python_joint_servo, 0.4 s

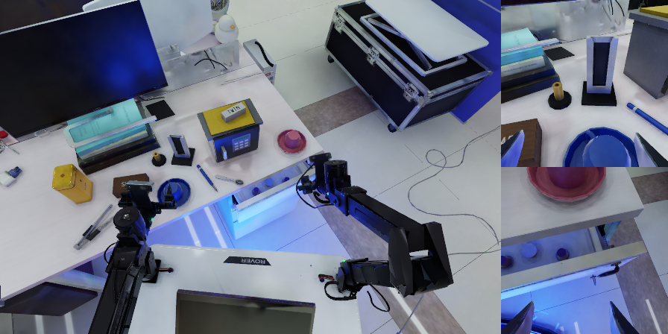R joints 13 79 32 0 -1 -2, 332 -219 60, 64 15 -75, 27 -96 4, 58. L joints 0 3 0 -9 -2 2, 236 305 118, 97 2 -24, 2 -100 -2, 88. Camera -105 -2 873, 50 1 -87, 6 -100 2
right.servo_j([0.224, 1.387, 0.559, 0.003, -0.009, -0.032])
right.gripper.move(0.058)
left.servo_j([0.004, 0.055, 0.000, -0.160, -0.033, 0.034])
left.gripper.move(0.088)

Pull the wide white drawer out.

right.servo_j([0.319, 2.013, 1.221, -0.471, -0.065, -0.163])
right.gripper.move(0.040)
